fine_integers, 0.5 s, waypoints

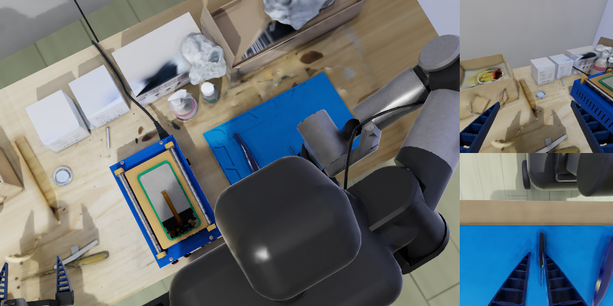R 159 -214 25, -2 0 -100, 1 100 0, 17. L 248 406 203, 90 -37 -24, -38 -92 0, 101. Camera 77 45 1381, 15 -8 -99, -49 -87 0
15886,-21423,2506,-151,-31240,-57,1669,24832,40575,20344,22548,-4460,17617,10100

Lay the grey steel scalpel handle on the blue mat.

20737,-26446,7002,-1682,-31463,773,7032,24832,40575,20343,22548,-4460,17617,10100
